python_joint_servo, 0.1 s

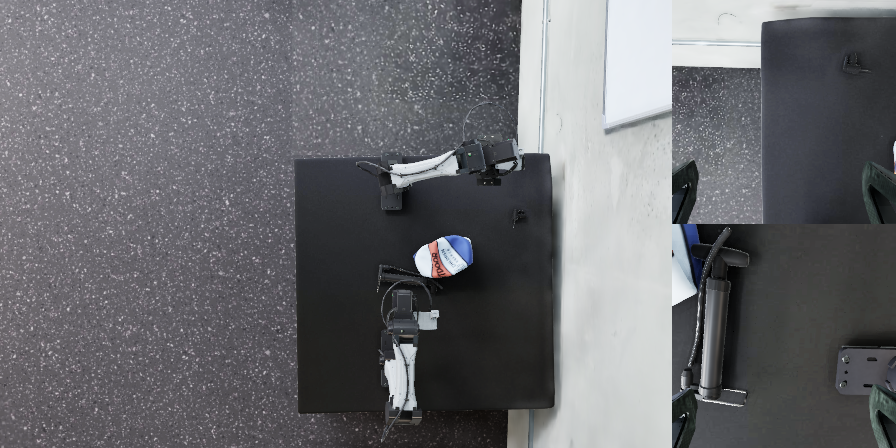R joints 89 71 66 -85 14 86, 43 -126 182, 24 -1 -97, 6 -100 2, 98. L joints 12 76 98 -83 5 11, 275 353 319, 48 1 -88, 0 -100 -1, 98. Camera -175 213 2014, -1 -3 -100, 100 0 -1
right.servo_j([1.562, 1.242, 1.154, -1.484, 0.246, 1.502])
right.gripper.move(0.098)
left.servo_j([0.212, 1.334, 1.707, -1.454, 0.092, 0.194])
left.gripper.move(0.098)

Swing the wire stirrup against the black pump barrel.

right.servo_j([1.768, 1.472, 1.204, -1.368, 0.203, 1.845])
